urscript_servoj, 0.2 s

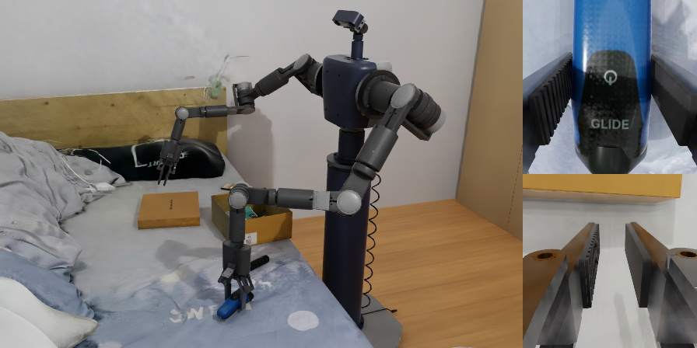R joints -47 46 61 -58 60 70 -86, 674 -547 82, 37 13 -92, 92 -19 34, 18. L joints -126 -81 124 -65 -21 90 -61, 613 417 26, 6 6 -100, 59 -81 -1, 47. Camera 982 1679 926, -32 -88 -34, -94 34 0
servoj([-0.8284, 0.8037, 1.0640, -1.0073, 1.0532, 1.2131, -1.5046]) # right
rq_move(193) # right
servoj([-2.2028, -1.4057, 2.1573, -1.1261, -0.3724, 1.5748, -1.0657]) # left
rq_move(95) # left

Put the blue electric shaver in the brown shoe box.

rq_move(189) # right
servoj([-2.2179, -1.3992, 2.1600, -1.2476, -0.3838, 1.6880, -1.0953]) # left
rq_move(114) # left
